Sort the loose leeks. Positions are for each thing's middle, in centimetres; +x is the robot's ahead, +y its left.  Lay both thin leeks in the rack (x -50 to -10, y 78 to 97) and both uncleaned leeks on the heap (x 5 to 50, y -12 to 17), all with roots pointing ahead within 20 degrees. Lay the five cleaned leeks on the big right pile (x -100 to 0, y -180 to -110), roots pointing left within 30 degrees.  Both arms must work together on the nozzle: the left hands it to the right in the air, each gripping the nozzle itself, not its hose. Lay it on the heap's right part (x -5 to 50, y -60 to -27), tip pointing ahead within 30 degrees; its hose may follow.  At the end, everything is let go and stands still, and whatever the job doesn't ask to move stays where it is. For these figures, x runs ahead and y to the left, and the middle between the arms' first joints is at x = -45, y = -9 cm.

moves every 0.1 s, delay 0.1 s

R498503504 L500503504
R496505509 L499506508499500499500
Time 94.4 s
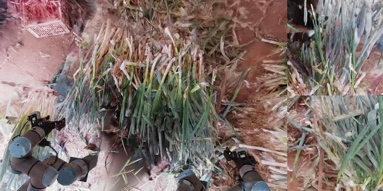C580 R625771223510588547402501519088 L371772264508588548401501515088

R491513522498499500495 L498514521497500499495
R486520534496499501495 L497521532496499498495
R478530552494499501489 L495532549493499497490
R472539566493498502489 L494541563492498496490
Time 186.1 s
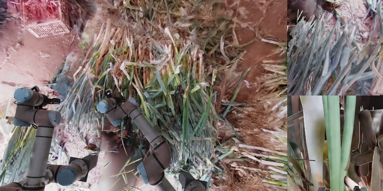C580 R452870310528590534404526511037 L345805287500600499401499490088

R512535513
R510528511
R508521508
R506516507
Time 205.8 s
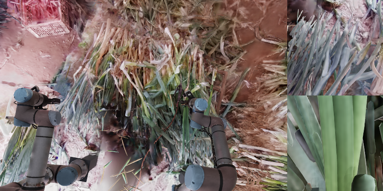C580 R580866300491598517401489510048 L345805287500600499401499490088

R500500499500500500460
R501500499500500500469
R501500499500500500470
R501500499500500500470
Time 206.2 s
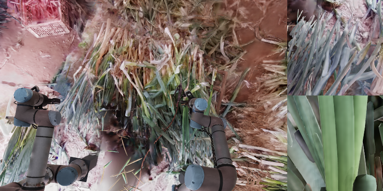C580 R580866300491598516401489510030 L345805287500600499401499490088

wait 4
R500495499
R500490500
R499475500
R499460501
R494442503
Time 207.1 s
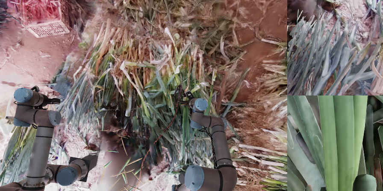C580 R580865299491598516401489510030 L345805287500600499401499490088

R488429504
R482427505
R477429505
R479442505
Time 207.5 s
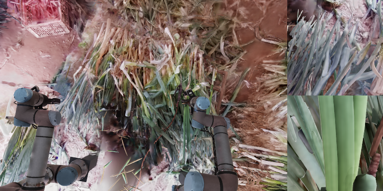C580 R578850300491598516401489510030 L345805287500600499401499490088

R482454504
R487469503
R492480502
R495488502
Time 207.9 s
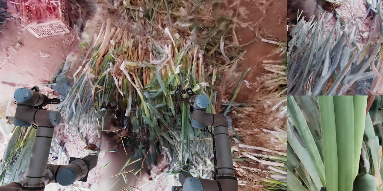C580 R573839301491598516401489510030 L345805287500600499401499490088

R497493502
R498496502
R499498501
hold
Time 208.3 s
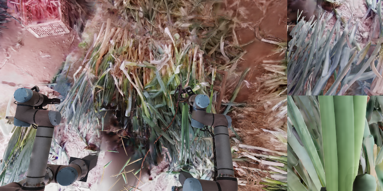C580 R572837301491598516401489510030 L345805287500600499401499490088

hold
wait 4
R500502499
hold
hold
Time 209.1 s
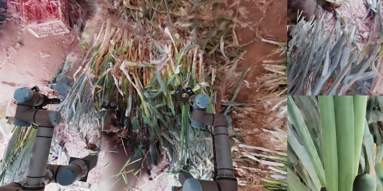C580 R572836301491598517401489510030 L345805287500600499401499490088

hold
R495500502
R490500503500501499490
R475500507500501498490
R460499512501501496490
R439499517501501495490
R422499522501501494490
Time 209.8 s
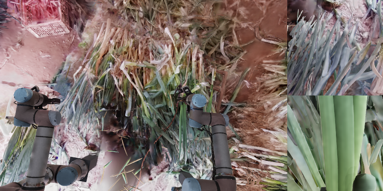C580 R567837302492598516401490511030 L345805287500600499401499490088

R408499526501502493490
R398499528501502492490
R392499529501502491490
R388499530501502491490
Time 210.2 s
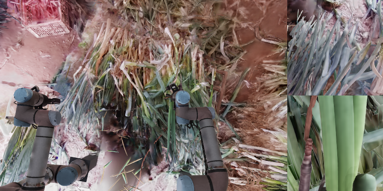C580 R547837308498599517401496512030 L345805287500600499401499490088

R386499530502502491490
R385499530502502491490
R385499529502502491490
R386499529501503491490
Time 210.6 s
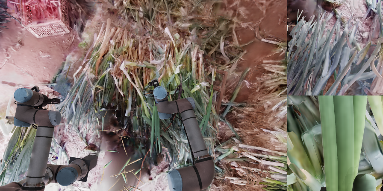C580 R520837315506598518401503514030 L345805287500600499401499490088

R394505527501502492490
R402511524501502493490
R421527519501502494490
R437540514501501495490
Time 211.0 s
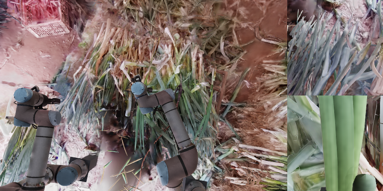C580 R494838322513597519402510516030 L345805287500600499401499490088

R457554509501501497490
R472564505
R484568503
R491569501
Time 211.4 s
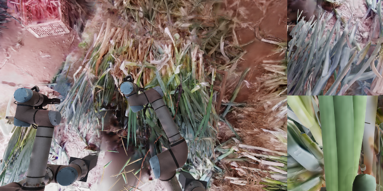C580 R482850324516597519402513517031 L345805287500600499401499490088

R495562500
R497553499
R498541499
R499532499
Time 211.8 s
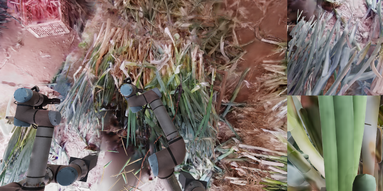C580 R481865324516597519402513517031 L345805287500600499401499490088

R499522499
R499514499
R499508499500500500523
R499504499500500500523
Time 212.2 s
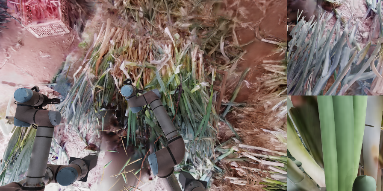C580 R481871324516597520402513517031 L345805287500600499401499490088

R499502499500500500523
R499500499500500500523
R499499500500500500522
R500499500500500500508
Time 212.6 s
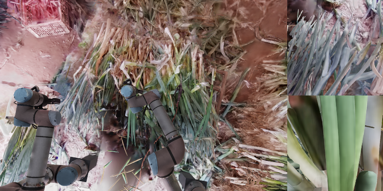C580 R481872324516597520402513517046 L345805287500600499401499490088

hold
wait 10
R499494499
R498488498
R495471495
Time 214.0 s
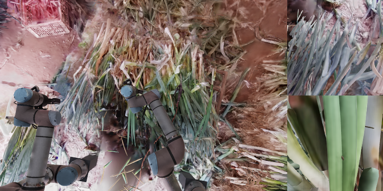C580 R481871324516597520402513517053 L345805287500600499401499490088

R492456491
R497440487
R502429484500500501500
R523431485500500503500
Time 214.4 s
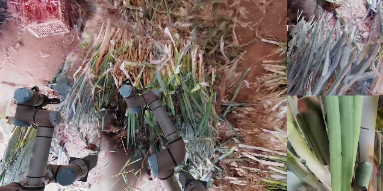C580 R480862323516597520402513517053 L345805287500600499401499490088

R541436485500500505500
R567448487499501507500
R587457488499501509500
R602466489499501511500
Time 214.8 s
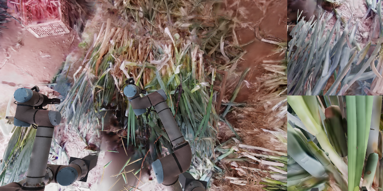C580 R488846320512597520402509517053 L345805287500600499401499490088

R611472489499501512500
R616480489500501512500
R619486489500501512500
R620494489500501512500
